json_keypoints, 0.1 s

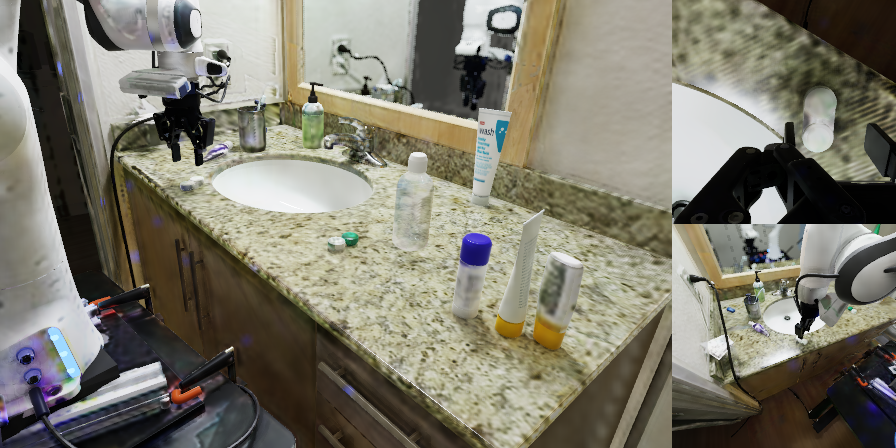R 408 298 64, -2 0 -100, -35 94 1, 55. Camera -92 -580 377, 67 60 -43, 67 -74 2
{"arm": {"points": [411.2, 298.3, 183.8, 421.5, 263.4, 63.5, 395.1, 333.4, 64.2]}}

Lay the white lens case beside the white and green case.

{"arm": {"points": [412.7, 299.4, 157.3, 425.0, 263.5, 37.3, 399.6, 334.5, 37.2]}}
